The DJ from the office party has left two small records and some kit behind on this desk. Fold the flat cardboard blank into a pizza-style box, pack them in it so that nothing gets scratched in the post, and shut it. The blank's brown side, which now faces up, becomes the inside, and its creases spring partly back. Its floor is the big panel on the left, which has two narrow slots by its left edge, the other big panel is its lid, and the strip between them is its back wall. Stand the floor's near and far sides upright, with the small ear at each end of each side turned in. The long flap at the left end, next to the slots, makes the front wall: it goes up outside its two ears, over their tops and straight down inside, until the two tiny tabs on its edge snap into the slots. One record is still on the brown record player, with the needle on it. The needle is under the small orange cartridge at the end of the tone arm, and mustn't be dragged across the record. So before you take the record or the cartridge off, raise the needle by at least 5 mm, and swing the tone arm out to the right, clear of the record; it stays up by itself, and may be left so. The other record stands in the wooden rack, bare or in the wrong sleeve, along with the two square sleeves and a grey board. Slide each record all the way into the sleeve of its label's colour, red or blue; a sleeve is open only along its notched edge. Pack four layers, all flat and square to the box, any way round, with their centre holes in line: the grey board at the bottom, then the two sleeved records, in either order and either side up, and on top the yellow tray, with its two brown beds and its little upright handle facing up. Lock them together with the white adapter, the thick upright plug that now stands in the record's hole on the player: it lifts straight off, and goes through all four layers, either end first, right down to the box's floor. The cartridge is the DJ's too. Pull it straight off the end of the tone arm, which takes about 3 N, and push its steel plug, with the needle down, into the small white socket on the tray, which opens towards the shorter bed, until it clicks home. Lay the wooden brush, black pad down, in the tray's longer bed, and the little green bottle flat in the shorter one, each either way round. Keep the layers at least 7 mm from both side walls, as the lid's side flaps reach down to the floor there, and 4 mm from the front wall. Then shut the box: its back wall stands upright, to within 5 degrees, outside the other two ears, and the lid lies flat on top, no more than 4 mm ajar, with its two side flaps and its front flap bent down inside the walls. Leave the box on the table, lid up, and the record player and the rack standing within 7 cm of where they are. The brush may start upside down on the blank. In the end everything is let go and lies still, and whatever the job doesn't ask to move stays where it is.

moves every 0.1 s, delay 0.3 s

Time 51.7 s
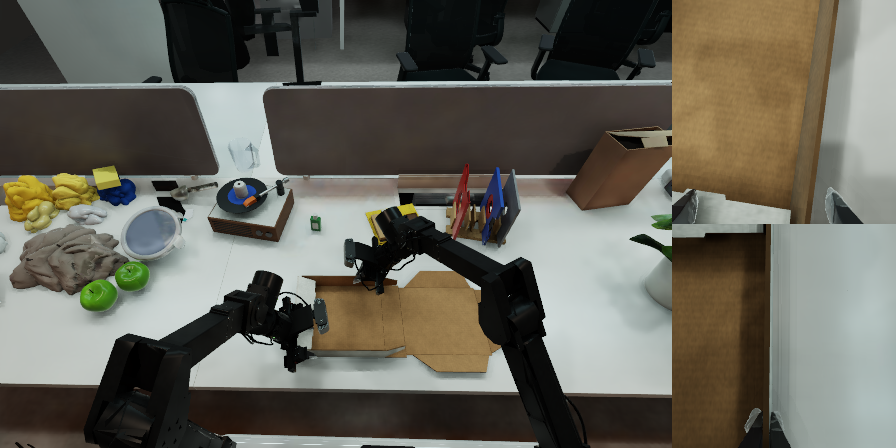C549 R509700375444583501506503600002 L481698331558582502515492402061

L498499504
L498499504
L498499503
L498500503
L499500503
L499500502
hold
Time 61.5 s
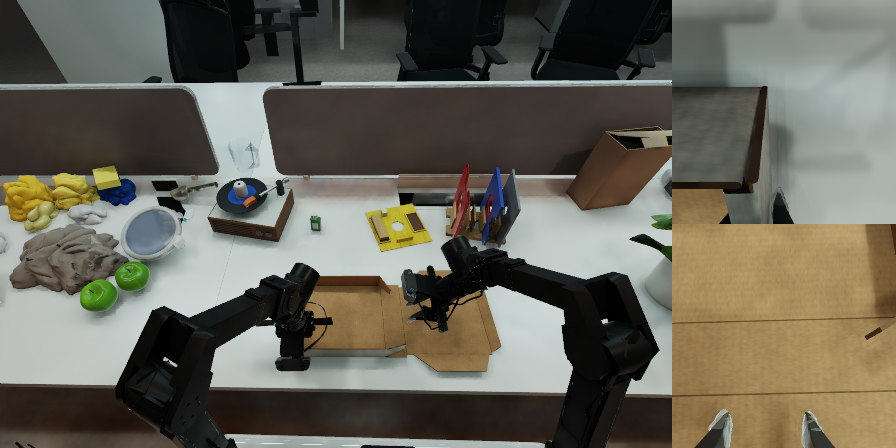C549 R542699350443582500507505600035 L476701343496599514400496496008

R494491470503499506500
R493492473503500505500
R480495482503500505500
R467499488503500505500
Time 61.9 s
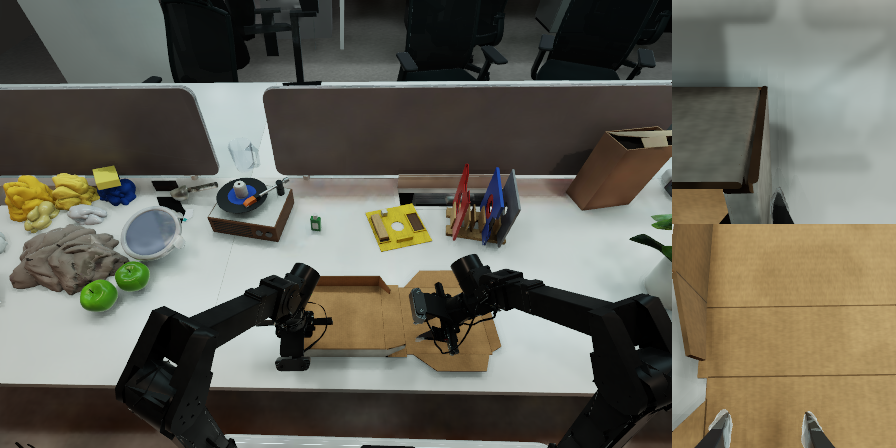C549 R544699337442582500506504600035 L476701343496599514400496496008

R470499494502500505500
R480495506502501505500
R486494513502502504500
R485492522502501504500
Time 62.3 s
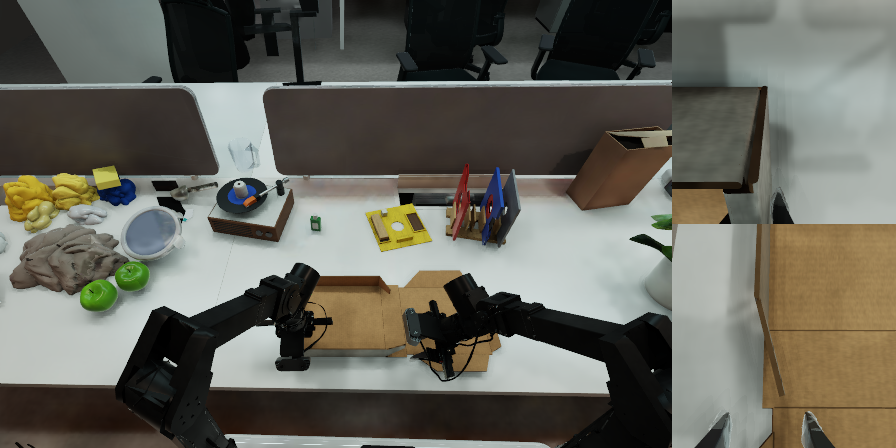C549 R538701327442581500504503600035 L476701343496599514400496496008

R484491530502500504500
R480491531502500504500
R476492526501500504500
R481491517502500504500
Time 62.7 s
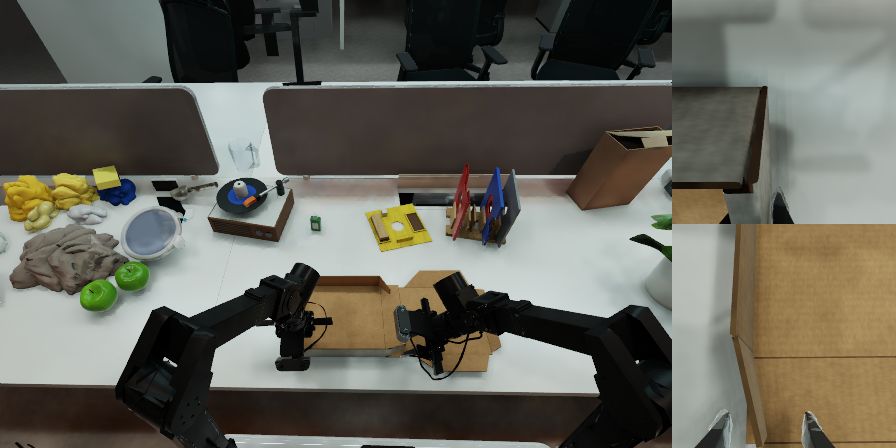C549 R534701332441581501506503600035 L476701343496599514400496496008

R489491510502500504500
R502485506502500504500
R509480505501500504500
R512478504501499504500
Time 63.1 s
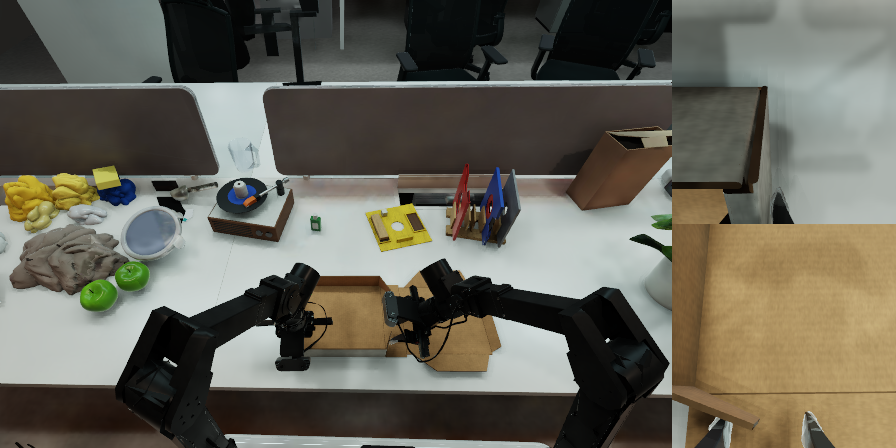C549 R529702339441581501506503600035 L476701343496599514400496496008

R504482503502499505500
R501483501502498505500
R501483502502498505500
R502483502501499505500
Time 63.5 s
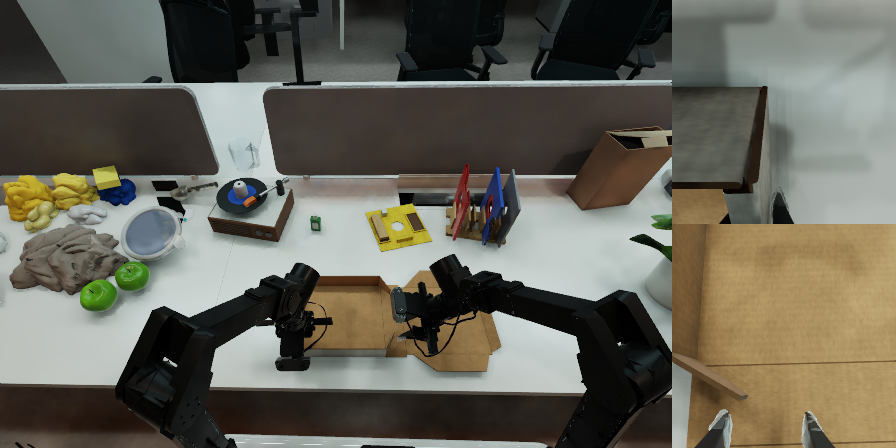C549 R534699339443582501507503600035 L476701343496599514400496496008

R501483503502499505500
R500483503502499506500
R500484503502499506500
R499484503502499505500
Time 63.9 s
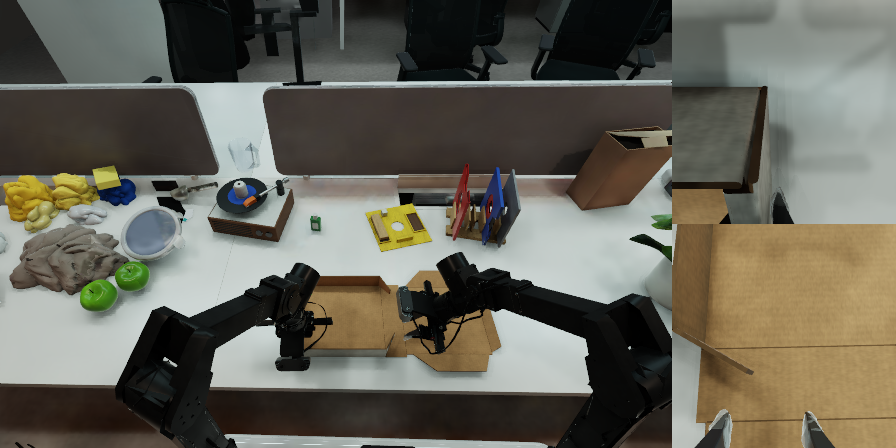C549 R537697339443582501507504600035 L476701343496599514400496496008

R498485502502499505500
R496486503502499505500
R495488504502499505500
R494489503502499505500
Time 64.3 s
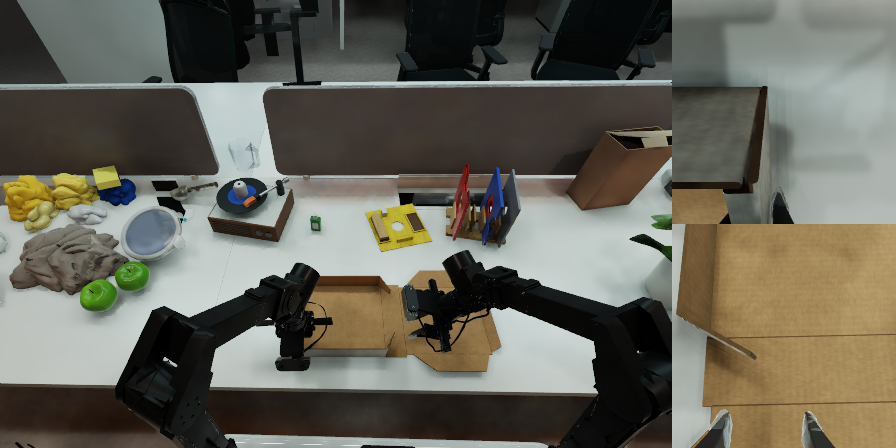C549 R539695339443582501507503600035 L476701343496599514400496496008

R493489504502499506500
R493489504502499506500
R493489504502499506500
R495491504502499504500
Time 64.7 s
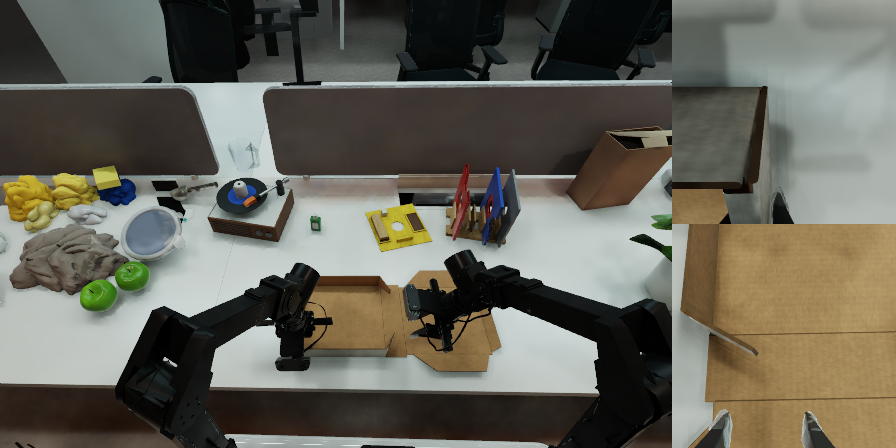C549 R540695339443582501506503600035 L476701343496599514400496496008

R497494503
R499497501
hold
hold
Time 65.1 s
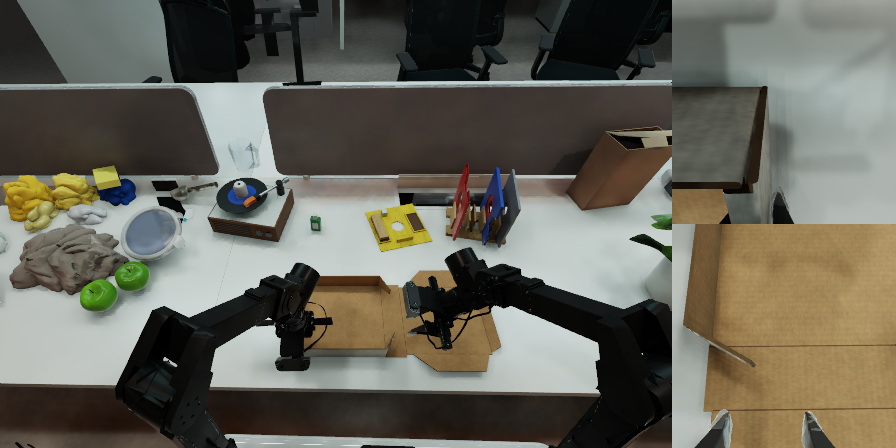C549 R538692340439580501505502600035 L476701343496599514400496496008

hold
hold
R510499508503507502488 L500501499499501500522
R521498516505514504488 L500501500499500500522
R528497522507519506493 L500488501500500500517
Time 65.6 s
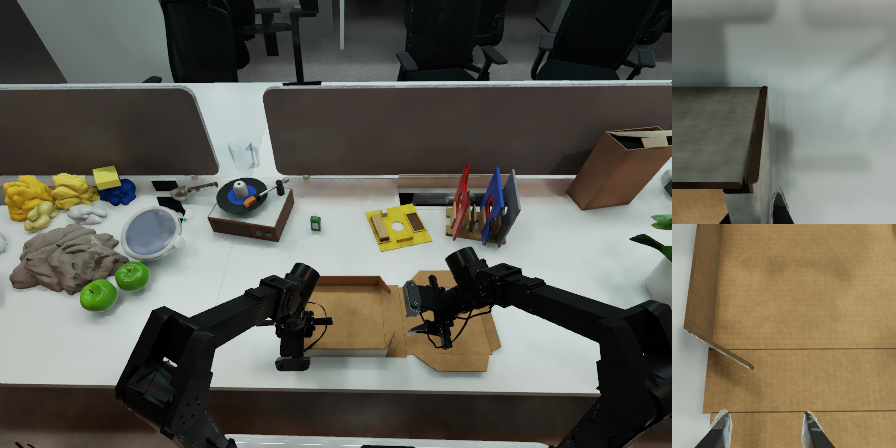C549 R538692340439579502505502600035 L476701343496599514400496496008

R527496523507519507500 L501472505
R526496523508519507500 L501464504
R526495523508519507500 L500464502
R527495523508519506500 L495474510499494495500
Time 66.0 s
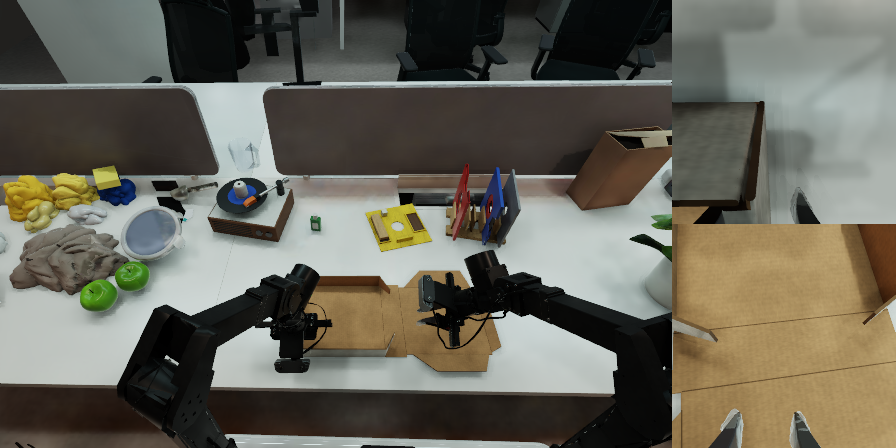C549 R546691345437575517522496598025 L476700342495599512400495496029

R528495524508519506500 L489484520497489489500
R529496524508519506500 L487490526495485486500
R530496524508520506500 L489491526495485485500
R530495524508521506500 L490490526495485485500
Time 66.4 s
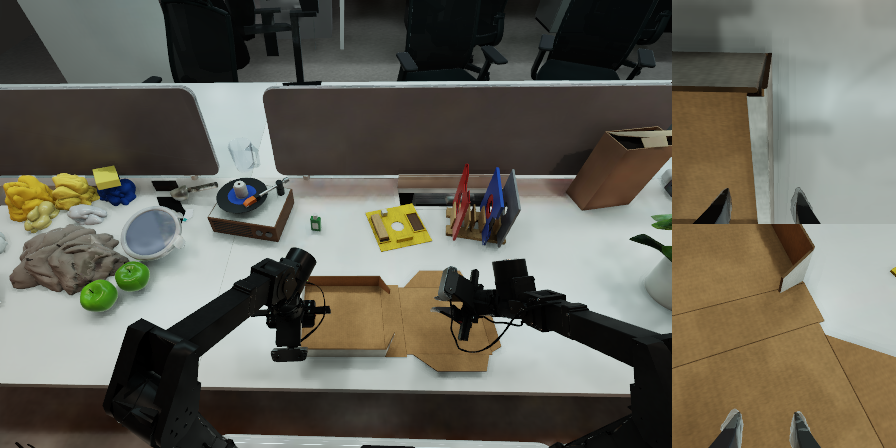C549 R557689353437567539544489589025 L475689344499599511400499492029

R530495525508521506500 L489490526495485485500
R531495525508521506500 L489489526495485485500
R532495525508521506500 L490489526495484485500
R532496524508521506500 L490489526495484485500
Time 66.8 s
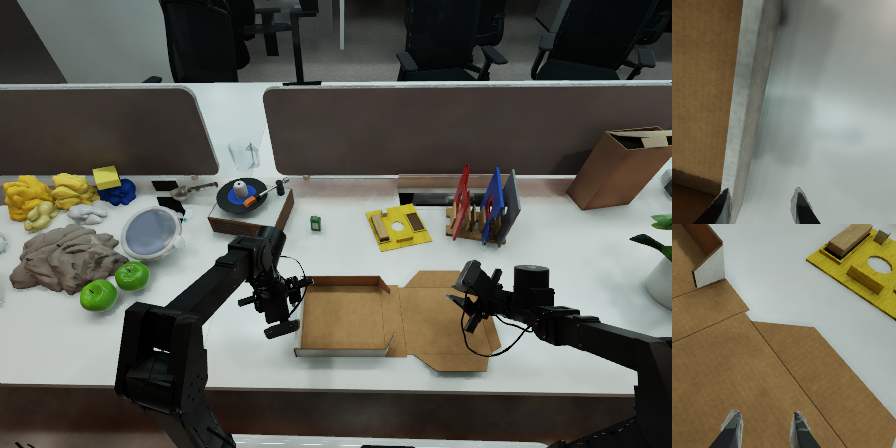C549 R567688361444558559565486575025 L468687354514599504405515472029

R532495524508521506500 L490489526495484484500
R532495524508521506500 L489488526495484484500
R533495524508521507500 L489488526495484484500
R534495523508521507500 L490488526495484484500
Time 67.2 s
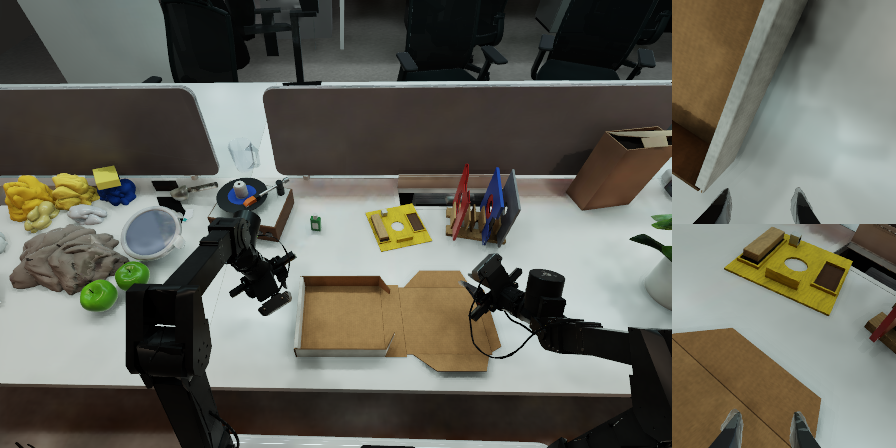C549 R578686369456547576581485556025 L462685364531595502417528452029

R534494522509521507500 L490488526494484484500
R534494522509522506500 L490487526494484484500
R534493522509522507500 L489487525495484484500
R534492523509522507500 L489487525495484484500
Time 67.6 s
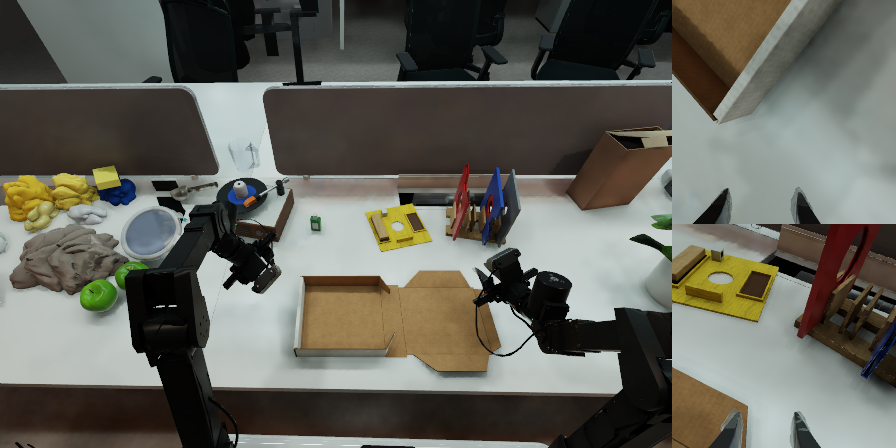C549 R590685377472537588593488535025 L457683373547588503434538435029

R535492523509522507500 L489487526495484484500
R534493523509522507500 L489487527494484484500
R534494522509522507500 L489486527494484484500
R528496525510522507500 L489486526495484484500
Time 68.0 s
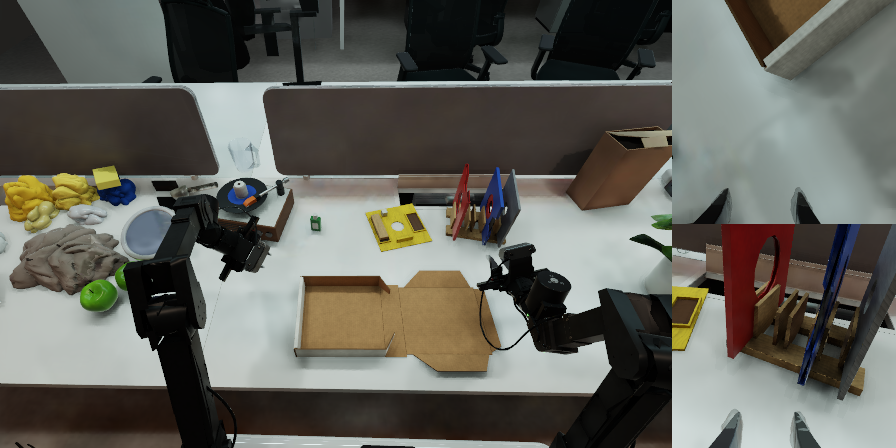C549 R601684385492527596599493511025 L451682382561579508456542421029

R522497528510522507500 L489485526495484484500
R513498517506515505500 L489485527495483483500
R509497505503508503500 L488485527495483483500
R506498500502504501500 L487485528495483484500
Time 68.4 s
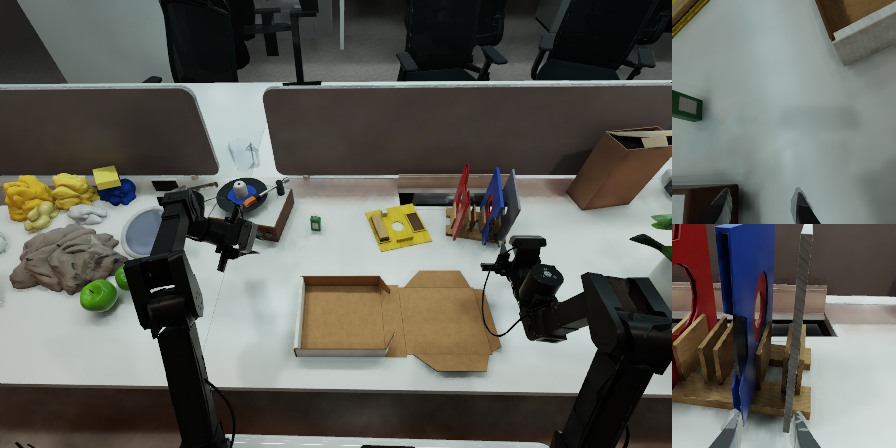C549 R611683394514518597599500486025 L446680391572568515480541411029

R505499499502503501500 L487484529496484484500
R504499499501503501500 L487484529496484484500
R504499499501503501500 L487483530496484483500
R503500499 L486483530496484484500
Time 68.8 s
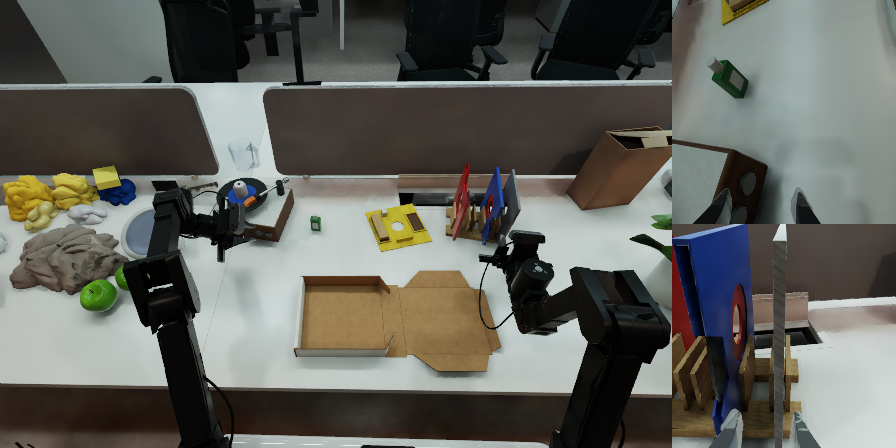C549 R613683397520515597598504479025 L440678400579556526507534406029

L486483530496484484500
L485483530496484484500
L486483530497484484500
L490486520499490489500
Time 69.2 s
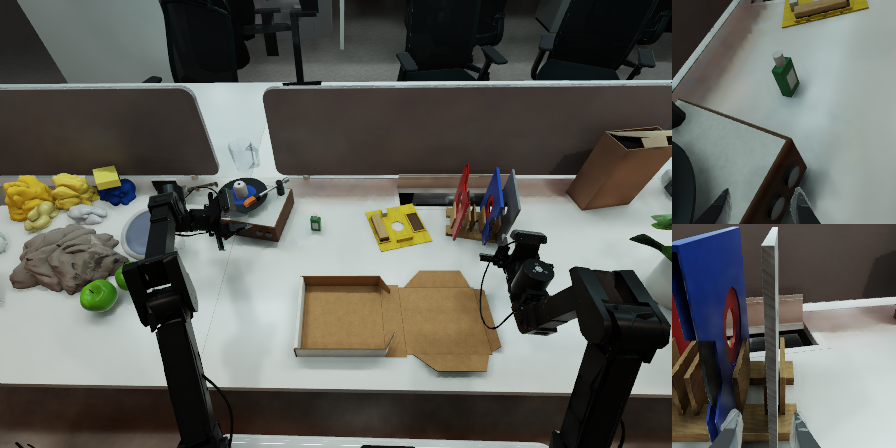C549 R614682397523514596597505477025 L436677409581544538531523408029

L492485519500491491500
L493484518500491491500
L493485519500491491500
L495484514502494494500
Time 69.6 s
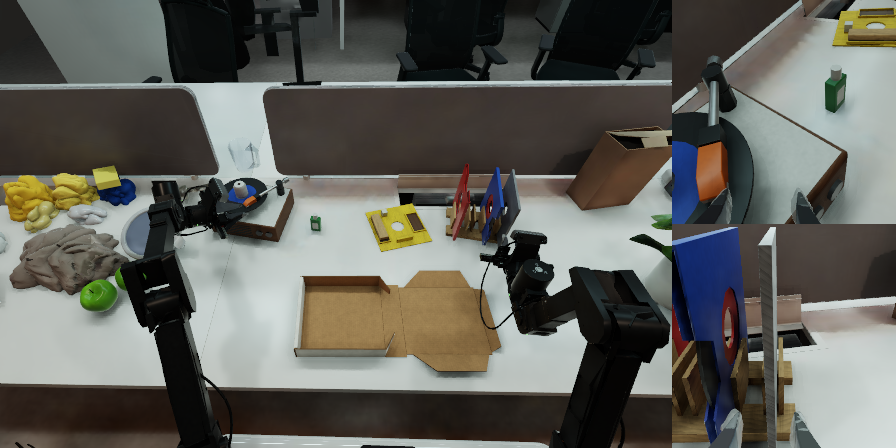C549 R614682397523514596597505476025 L432676417580534550550510414029

L498488512502495496500
L501493510501495496500
L502494510502494496500
L501492510502494497500
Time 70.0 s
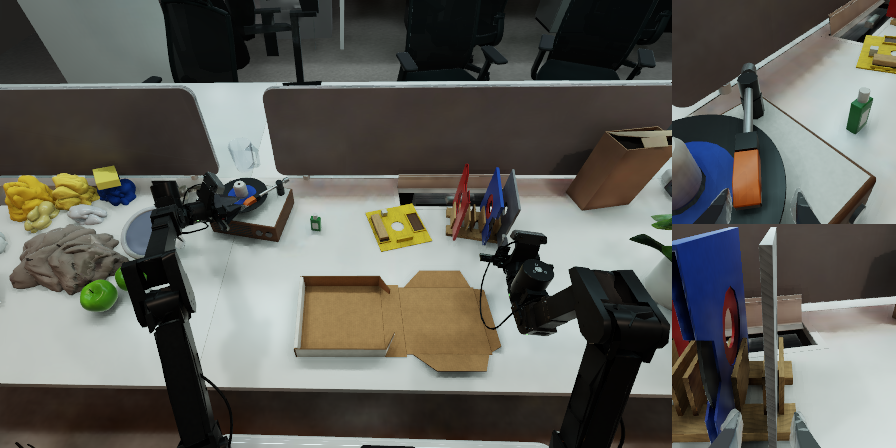C549 R614682397523514596597505476025 L430676421578528556558501419029

L500488511503495498500
L500486511503495498500
L501488509503496498500
L500488506504497499500
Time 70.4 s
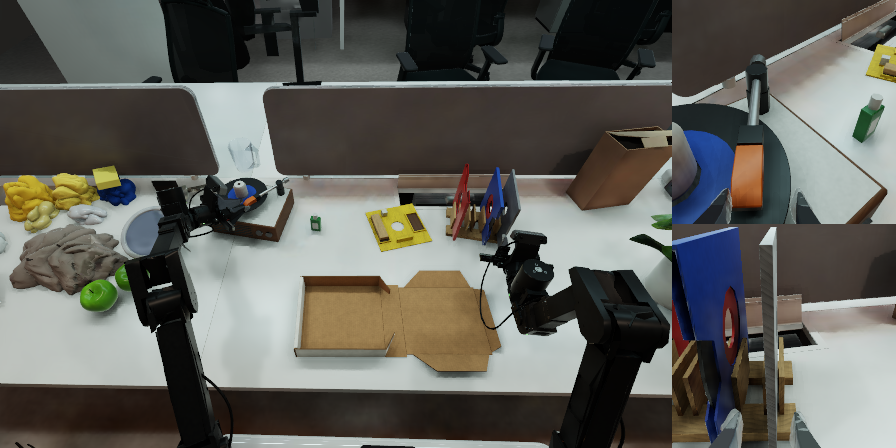C549 R614682397523514596597505476025 L431679423576526560563494423029

L499486504505499501500
L498486503505499502500
L498485503505499502500
L498485503505499502500
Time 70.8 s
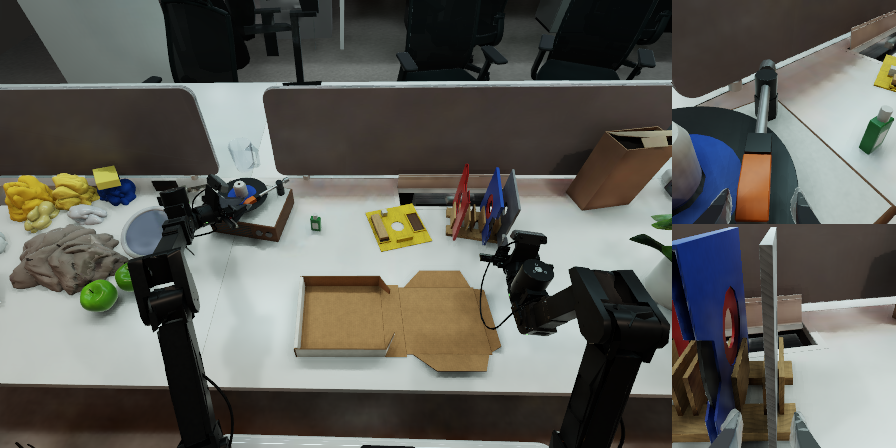C549 R614682397523514596597505476025 L432680425574524562566491425029

L499488503504500501500
L499494502
L499497501
hold
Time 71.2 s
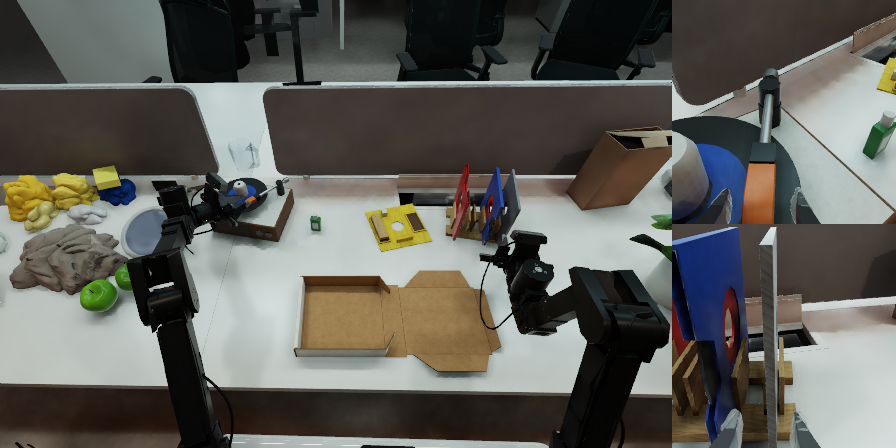C549 R614682397523514596597505476025 L432677426574523564566494425029

hold
R503501515 L501501501
R506502530 L502503502
R506503525 L502504502
R505504518 L506510506
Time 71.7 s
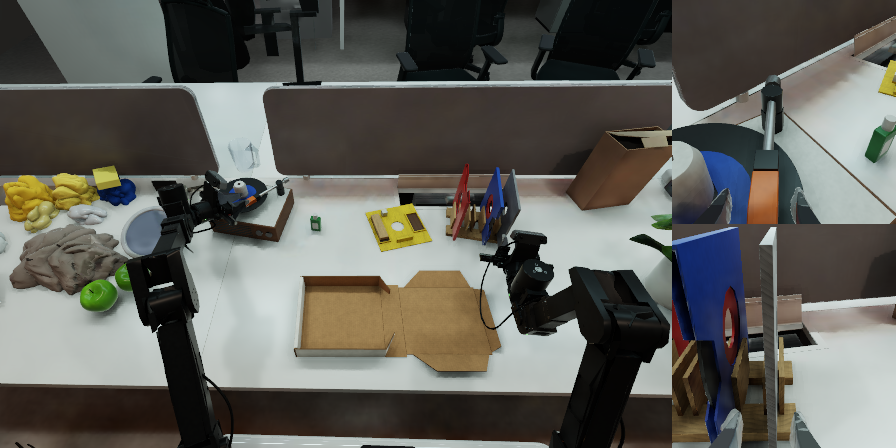C549 R614682398523514596597505476025 L432676426574522564566495425029

R504503517 L509515509
R503502514 L508516508
R501503509 L505512505
R500502505 L503506503
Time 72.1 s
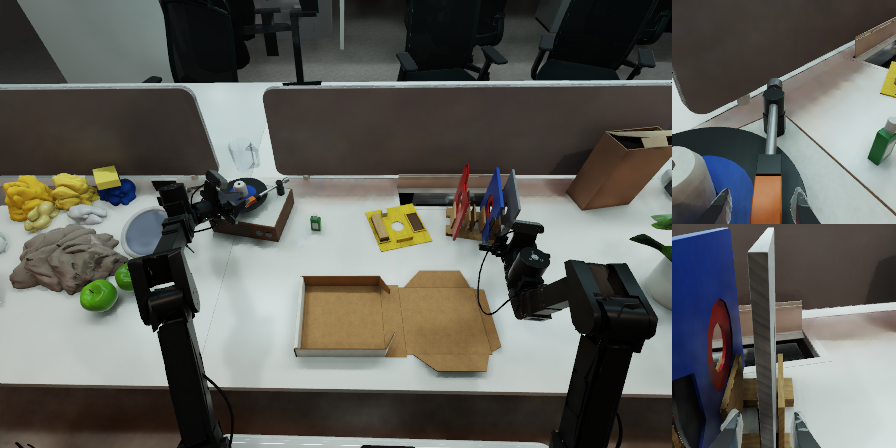C549 R616683406524513596597505475025 L432677427574522564566496425029

R500501503 L499504502
R500500501500500500476 L499504501
R500500501500500500476 L500504501
R500500501500499500488 L500505501
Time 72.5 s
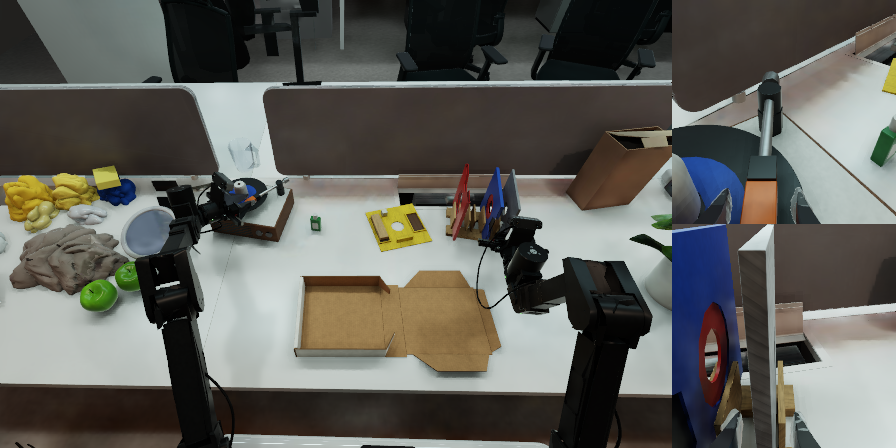C549 R617683409524514596597505475025 L435679429574522564566495425029

R500500501500499500495 L500505501
R500500501500500500495 L500503501
R500500500500500500495
R498488490
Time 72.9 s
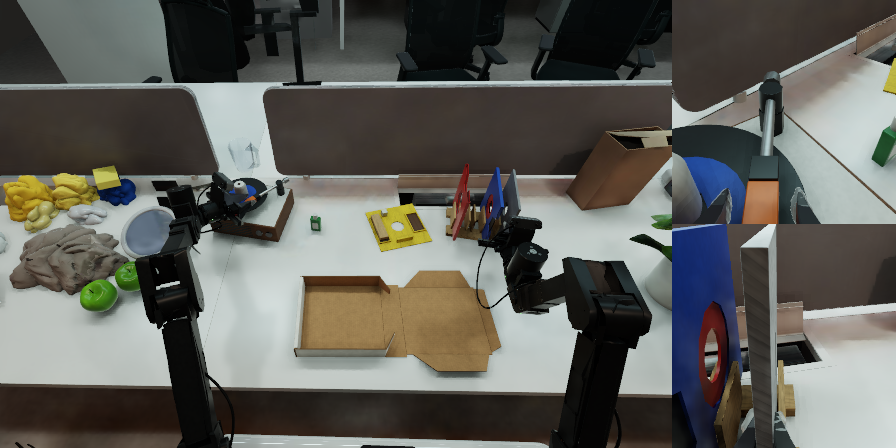C549 R617684410524514596597505475006 L435680429574522564566495425029

R495477481
R495475481
R494479477
R493487468
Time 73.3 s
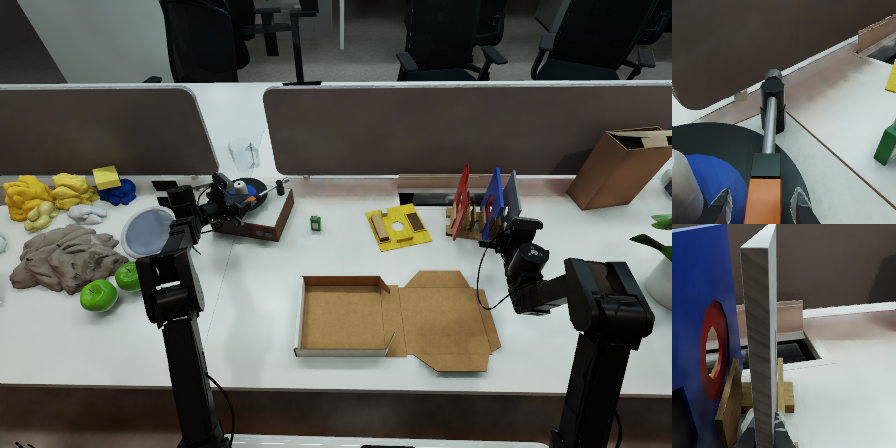C549 R617683407524515596597505476006 L434680429574522564566495425029

R493488464
R493484465504501500495
R493483466504501500495
R493485468504501500495
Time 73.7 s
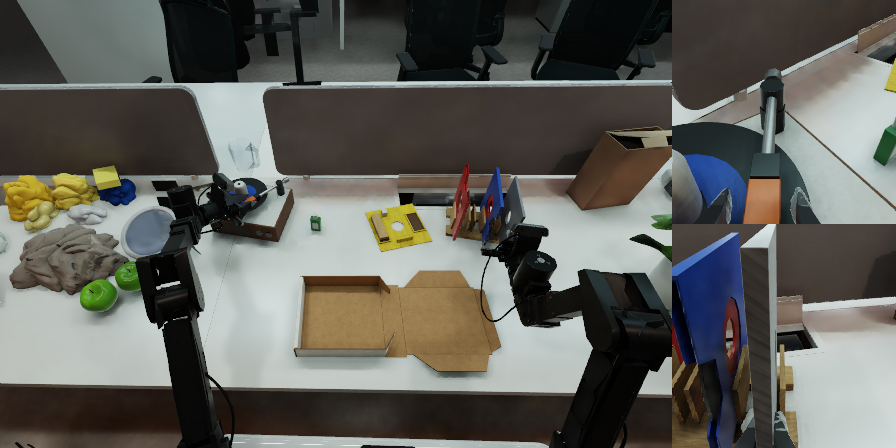C549 R614679397523518596597504476006 L435680429574522564566495425029

R496487478504500500495
R497490482503500500495
R497491484503500500495
R496492485503500500495
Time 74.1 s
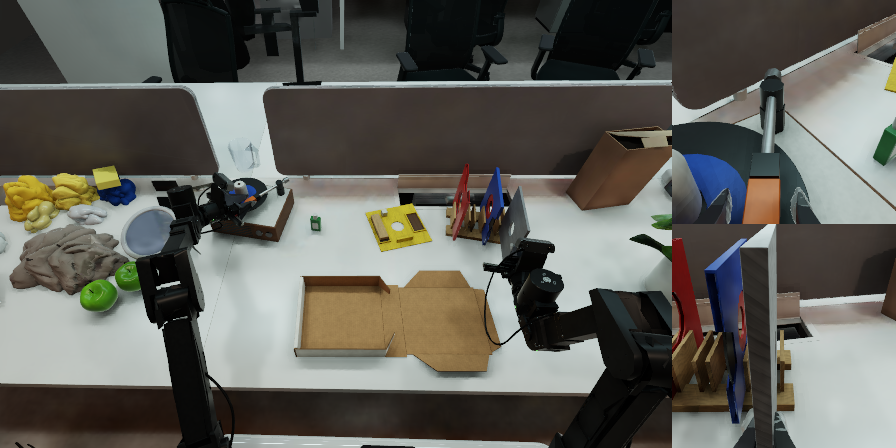C549 R611677384523517596597504476006 L435680429574522564566495425029

R497492487503501500495
R499492490503501500495
R499492491504501500495
R500492492503501500495
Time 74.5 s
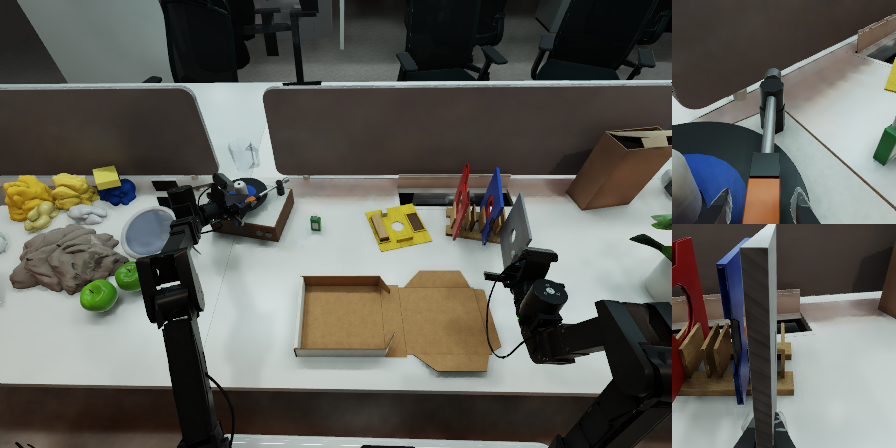C549 R609676378522517596597504477006 L435680429574522564566495425029

R499492492503501500495
R499492493503501500495
R500495494
R501493497503501500495
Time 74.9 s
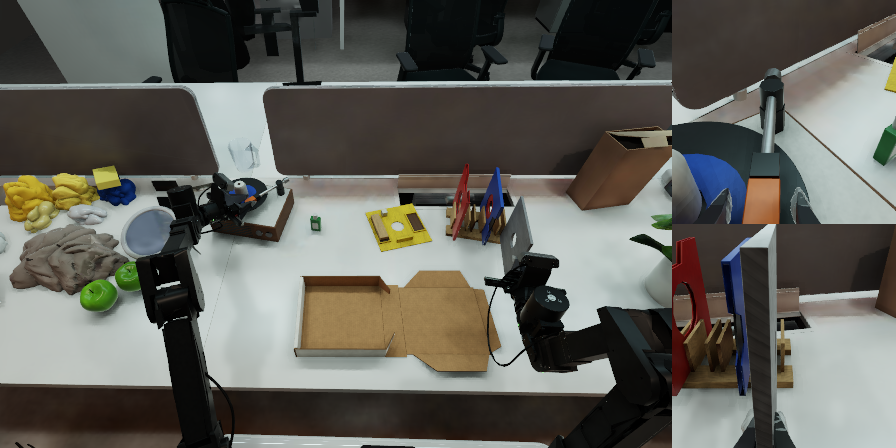C549 R609676375522517596597504477006 L435680429574522564566495425029

R501492499503501500495
R501492499503501500495
R501493499503501500495
R501494499
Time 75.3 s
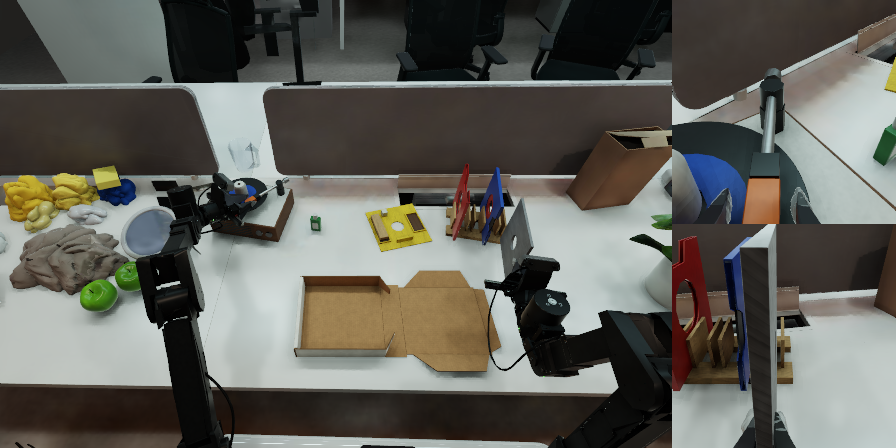C549 R608676373522517596597504477006 L435680429574522564566495425029

R500495500
R500497500
hold
hold
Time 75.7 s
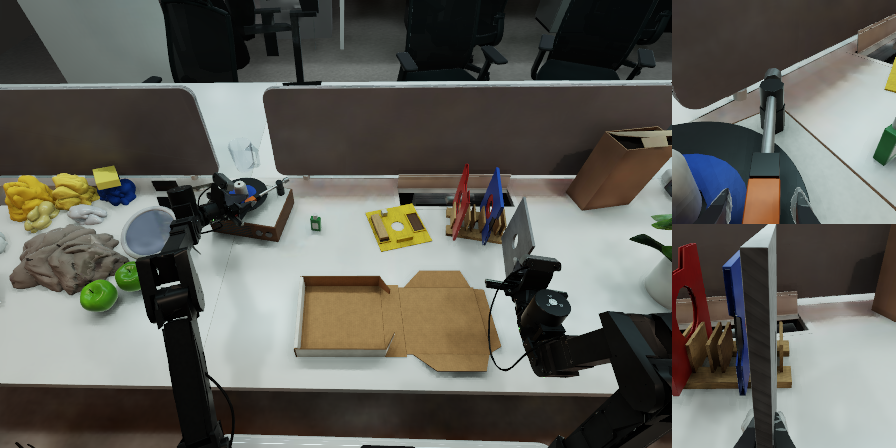C549 R609675373523515596597505476006 L435680429574522564566495425029

hold
hold
L500500500500500500481
L500500500500500500481
L500500500500500500488
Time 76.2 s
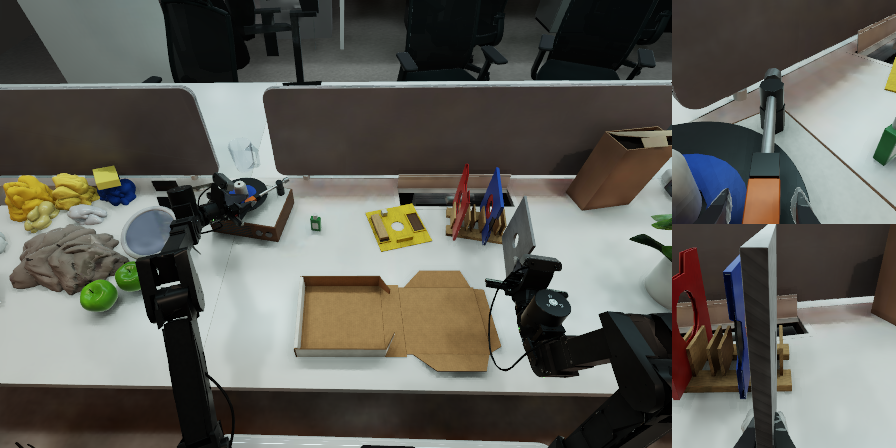C549 R608674373523514596597505476006 L435680429574522564566495425029

L500500500500500500493
L500500500500500500493
L500500500500500500493
L500498500498500502490
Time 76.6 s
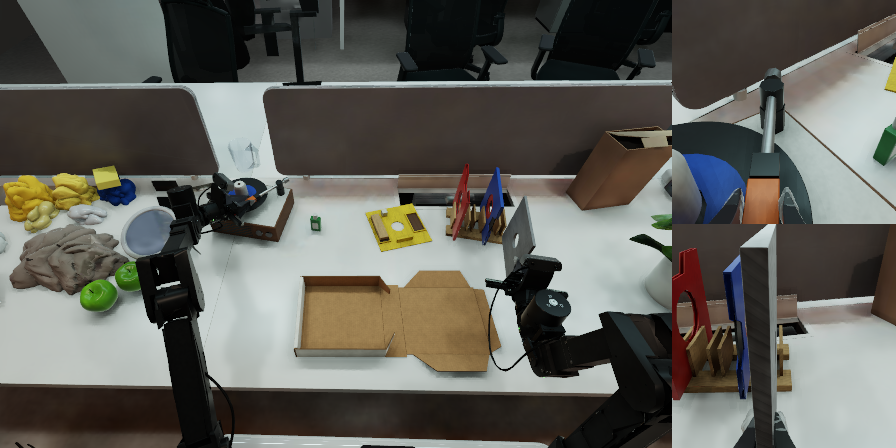C549 R608674373523514596597505476006 L435680429574522564566495425017

L500496500497500503504
L500495500496500505500
L501494500497500506500
L501494500497500506490
L501494500497500505490
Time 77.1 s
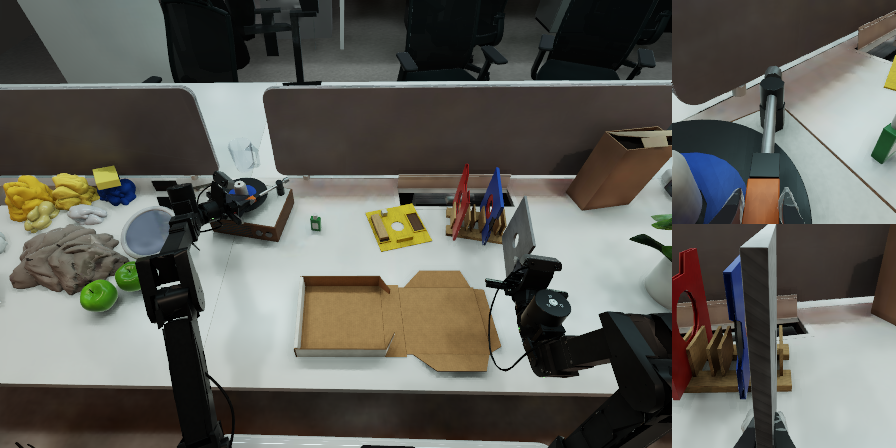C549 R608674373523514596597505476006 L434680429573526563567493426017

L501495500498501504504
L500498499
L500500499501501501490
hold
